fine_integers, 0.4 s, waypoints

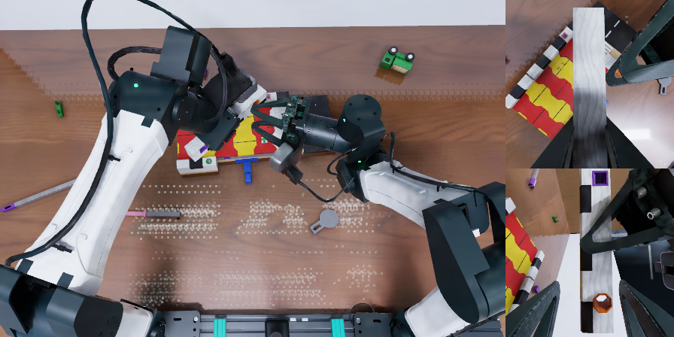R 372 36 217, 27 96 -2, 5 1 100, 55. L 360 90 222, 33 -35 -88, -71 -71 2, 22. Camera 54 30 794, 35 2 -93, 0 -100 -2
37235,3613,21710,3340,21061,20826,5507,35961,8984,22195,26422,-10821,6640,2178

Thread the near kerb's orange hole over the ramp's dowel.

36061,2207,22210,3166,21078,20891,5554,35953,8987,22192,26423,-10820,6635,0
